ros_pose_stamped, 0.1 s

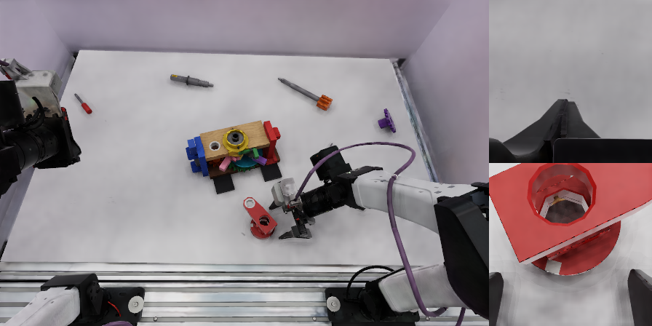R 184 -101 26, -21 82 -52, 97 25 0, 74. L 278 325 216, 70 7 -71, 9 -100 0, 0. Camera -2 3 704, 46 -3 -89, 0 -100 3
right_pose: {position: {x: 0.1836, y: -0.1013, z: 0.0263}, orientation: {x: -0.533, y: -0.692, z: -0.299, w: 0.385}}
right_gripper: {position: 0.0739}
left_pose: {position: {x: 0.2778, y: 0.3249, z: 0.2158}, orientation: {x: -0.924, y: -0.044, z: -0.379, w: 0.017}}
left_gripper: {position: 0.0000}

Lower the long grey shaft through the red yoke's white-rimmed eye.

right_pose: {position: {x: 0.1853, y: -0.1041, z: 0.0421}, orientation: {x: -0.519, y: -0.691, z: -0.309, w: 0.397}}
right_gripper: {position: 0.0743}
left_pose: {position: {x: 0.2777, y: 0.3249, z: 0.2156}, orientation: {x: -0.924, y: -0.044, z: -0.379, w: 0.017}}
